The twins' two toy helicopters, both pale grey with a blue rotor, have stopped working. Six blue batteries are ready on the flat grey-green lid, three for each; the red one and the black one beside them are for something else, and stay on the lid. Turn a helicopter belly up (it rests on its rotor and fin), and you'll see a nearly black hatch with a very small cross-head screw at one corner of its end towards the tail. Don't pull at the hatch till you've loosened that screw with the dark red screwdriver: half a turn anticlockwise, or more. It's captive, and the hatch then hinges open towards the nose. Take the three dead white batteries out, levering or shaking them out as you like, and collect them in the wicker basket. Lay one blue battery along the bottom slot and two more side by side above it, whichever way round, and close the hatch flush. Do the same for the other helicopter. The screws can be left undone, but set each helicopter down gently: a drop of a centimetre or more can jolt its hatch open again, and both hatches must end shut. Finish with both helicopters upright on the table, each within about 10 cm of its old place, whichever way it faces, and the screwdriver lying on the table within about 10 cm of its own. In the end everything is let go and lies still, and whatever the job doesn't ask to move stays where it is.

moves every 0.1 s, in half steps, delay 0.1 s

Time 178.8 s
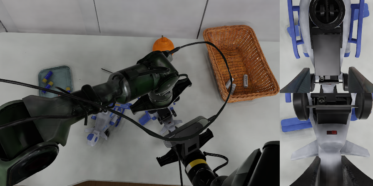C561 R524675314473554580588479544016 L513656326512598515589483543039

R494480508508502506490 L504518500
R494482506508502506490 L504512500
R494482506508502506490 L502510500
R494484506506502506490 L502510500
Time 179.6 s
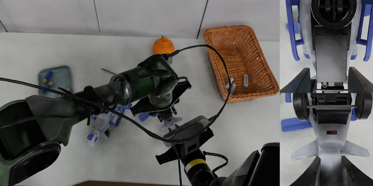C561 R523673315473550582588479542016 L514658326512598515589483543039

hold
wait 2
L500500502498500496500
L502500502498500492500
L504504502500500492500
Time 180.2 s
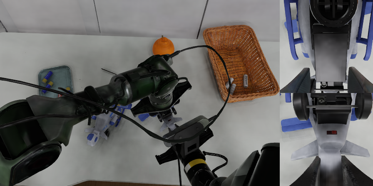C561 R523673315473550582588479542016 L514659325513598514589482543039

L504504504
L504502506
L502500504
hold
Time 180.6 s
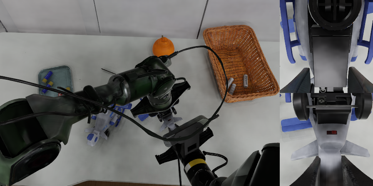C561 R523672315473550582588479542016 L515660326516598514588480543039

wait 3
L498490502
L498484502
L498484502
L498484500
L500488500
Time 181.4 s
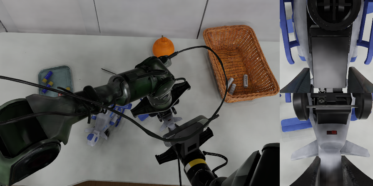C561 R523672315473550582588479542016 L515660326516598514588480543039

L500492500
L500494500
L500496502
hold
L500496500
L500496500500500500495
L500496500500500500495
L500496502500500500495
